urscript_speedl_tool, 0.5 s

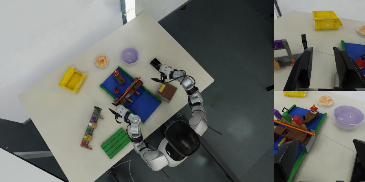R 112 1045 449, -86 42 30, 32 -2 95, 82. L -153 1057 230, -83 22 51, 52 2 85, 30. Camera 1215, 0 95 30, 100 0 0

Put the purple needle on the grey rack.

speedl(in_tool([0.000, 0.000, 0.000, 0.00, 0.00, 0.00]), a=5) # right
rq_move(0) # right
speedl(in_tool([-0.013, 0.153, -0.042, -0.17, 0.07, 0.03]), a=5) # left
rq_move(162) # left
